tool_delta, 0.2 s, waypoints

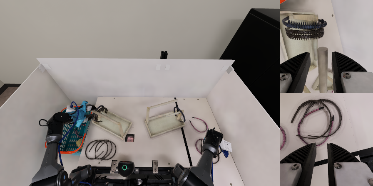R 434 788 194, 31 95 2, -27 12 -95, 19. L -311 682 394, 31 71 63, 32 -70 64, 37. Camera 923, 1 77 64, 100 -1 0

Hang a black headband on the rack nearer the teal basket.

R510506537486494517499 L500500500500500500501
